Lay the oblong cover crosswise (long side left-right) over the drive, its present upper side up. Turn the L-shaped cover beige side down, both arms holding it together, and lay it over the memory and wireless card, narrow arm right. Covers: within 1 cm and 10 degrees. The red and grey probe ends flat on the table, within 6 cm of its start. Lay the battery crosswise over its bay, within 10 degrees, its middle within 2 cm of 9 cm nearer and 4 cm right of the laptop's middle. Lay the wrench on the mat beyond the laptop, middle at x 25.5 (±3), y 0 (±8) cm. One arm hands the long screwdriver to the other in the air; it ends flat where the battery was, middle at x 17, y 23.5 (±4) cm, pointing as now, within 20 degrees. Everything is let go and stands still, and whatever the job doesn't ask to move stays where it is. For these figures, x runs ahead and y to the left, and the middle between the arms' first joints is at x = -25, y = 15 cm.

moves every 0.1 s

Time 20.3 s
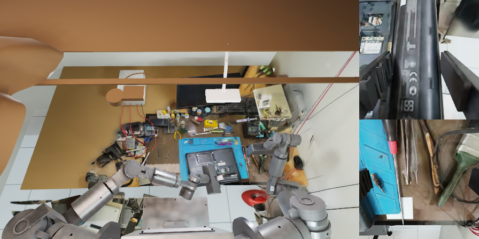C563 R638799338502600499600498503096e647781285 L580806300565575510515500401050e454721298

L500500500500499500513
hold
hold
hold
hold
L499494500500500500491
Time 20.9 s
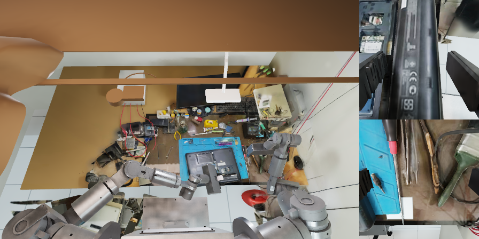C563 R638799338502600499600498503096e647781285 L580806300565575510515500401059e454721298

L498488500500500500491
L498486502500500500487
L498487501500500500489e494501506
L498487501e493503506
L498487500
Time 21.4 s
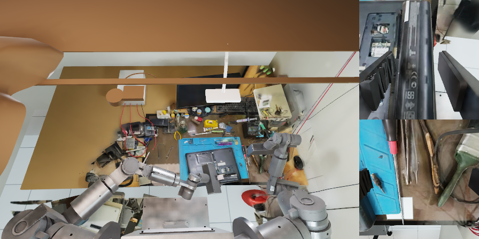C563 R638799338502600499600498503096e647781285 L579800300565575510515500401042e452719301

L499487501
L499493501
L500499500
hold
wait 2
L492502502499498502500e496500504
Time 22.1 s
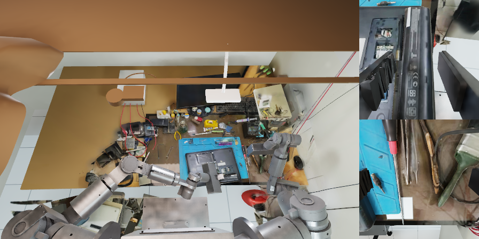C563 R638799338502600499600498503096e647781285 L579796300565575510515500401042e451717303

L470508504496495507500e488497514
L446511504493491513500e478492523
L431508505492489516500e473490527
L428502503493490516500e471489527
L436499503495492514500e474490522
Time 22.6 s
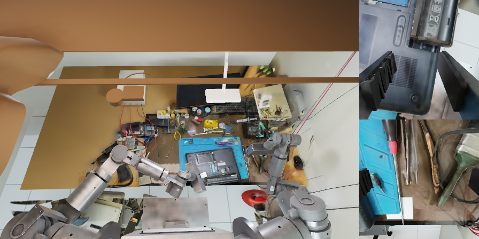C563 R638799338502600499600498503096e647781285 L545801301540591508533494406042e439713314

L461497502498495508500e483494514
L487498501e493498505
hold
hold
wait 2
L475512503498497505500e490505505
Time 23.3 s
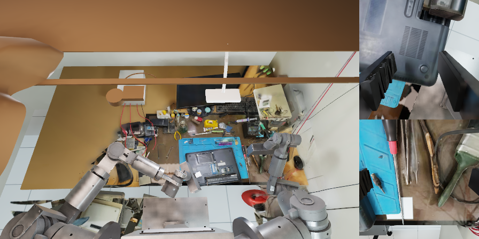C563 R638799338502600499600498503096e647781285 L538800301536593508536494407042e435712317

L420536507495491518500e470516515
L384546506493488526500e457524518
L407532500495491520500e464519513
L462512499498496508500e485508505
L494502500
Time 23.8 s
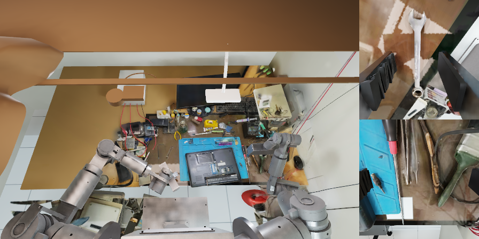C563 R638799338502600499600498503096e647781285 L498816301505600503551500414042e420720323

hold
hold
hold
L501501500500501500491
L501502500500501500491
L500503499500500500488
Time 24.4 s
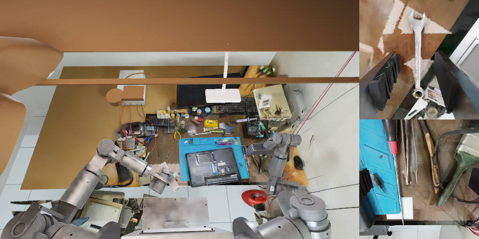C563 R638799338502600499600498503096e647781285 L498816301505600503551500414031e420720323

L500503500500500500490
L500502500
L500502500
L501503500
L501503500
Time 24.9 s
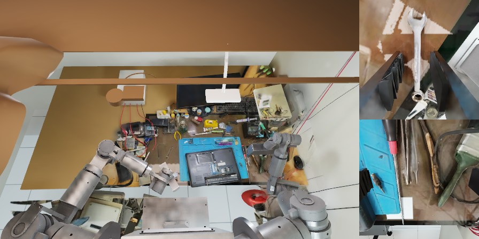C563 R638799338502600499600498503096e647781285 L498817301505600503551500414026e420721323

L500503500
L500503500
hold
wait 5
L500501500
L500501500500501500495
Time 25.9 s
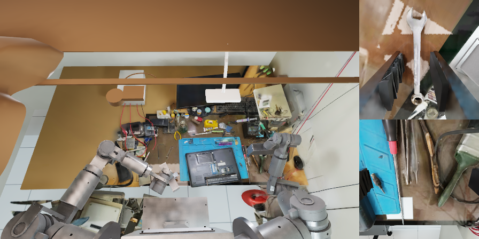C563 R638799338502600499600498503096e647781285 L498818301505600503551500414026e420722322

L500500500500501500495
L500500500500500500491
L500501500500500500495
L500500500500500500492
L500500500500500500495
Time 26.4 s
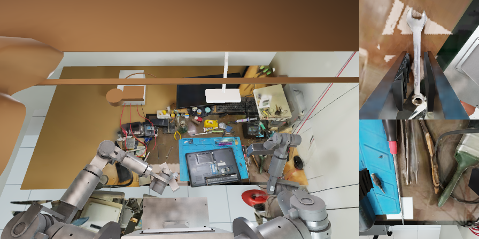C563 R638799338502600499600498503096e647781285 L498819301505600503550500413013e420722322

L500500500500500500494
L500500500500500500495
L500500500500500500495
L500500500500500500495
L500500500500500500495
